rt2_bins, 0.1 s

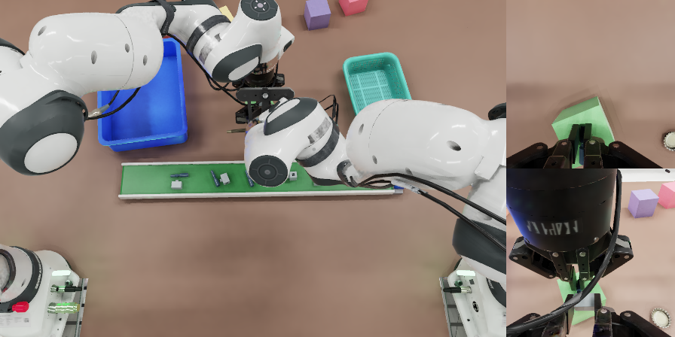R 416 -10 106, 74 2 -68, 2 -100 0, 23. L 469 3 70, 4 1 -100, 3 -100 -1, 8. Camera -86 0 1038, 34 2 -94, 0 -100 -2

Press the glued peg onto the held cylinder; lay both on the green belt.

0 128 128 128 128 128 128 255 128 128 128 128 128 128 255
